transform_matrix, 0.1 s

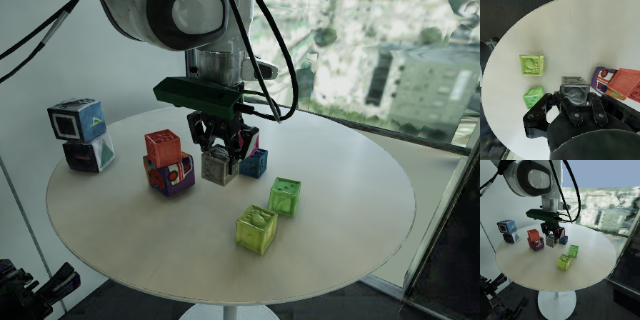R 533 -108 100, 1 2 -100, -8 100 2, 50. Camera 146 -404 386, 73 47 -49, 56 -83 4
matrix: -0.997 -0.079 0.009 0.533 -0.079 0.997 0.024 -0.108 -0.011 0.023 -1.000 0.100; gripper: 0.050

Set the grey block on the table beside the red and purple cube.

matrix: -0.998 -0.060 -0.004 0.545 -0.060 0.998 0.003 -0.107 0.004 0.003 -1.000 0.042; gripper: 0.010
